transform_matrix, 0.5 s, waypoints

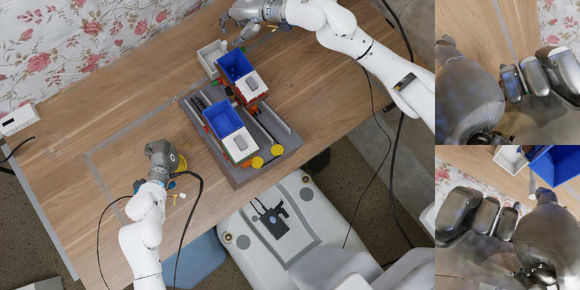R 715 -92 264, 2 26 -96, -100 6 0, 34, tips -63 -139 237, -60 -183 237, -29 -143 139, -8 -143 134, 11 -149 126. L 575 300 128, 61 38 -70, 54 -84 2, 88, tips -77 118 220, -79 224 220, -33 153 124, -12 156 120, 8 161 112. Camera 275 271 1205, 20 -14 -97, -58 -81 0
right matrix: -0.059 -0.998 0.020 0.715 -0.963 0.062 0.262 -0.092 -0.262 -0.004 -0.965 0.264; gripper: 0.034; thumb: -0.063 -0.139 0.237; index: -0.060 -0.183 0.237; middle: -0.029 -0.143 0.139; ring: -0.008 -0.143 0.134; little: 0.011 -0.149 0.126
left matrix: 0.578 0.542 0.609 0.575 0.389 -0.840 0.379 0.300 0.717 0.018 -0.697 0.128; gripper: 0.088; thumb: -0.077 0.118 0.220; index: -0.079 0.224 0.220; middle: -0.033 0.153 0.124; ring: -0.012 0.156 0.120; little: 0.008 0.161 0.112

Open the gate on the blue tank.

right matrix: -0.051 -0.999 0.017 0.713 -0.963 0.054 0.266 -0.075 -0.266 -0.003 -0.964 0.234; gripper: 0.033
left matrix: 0.577 0.543 0.610 0.575 0.389 -0.839 0.380 0.300 0.718 0.018 -0.696 0.128; gripper: 0.090; thumb: -0.077 0.119 0.220; index: -0.079 0.223 0.220
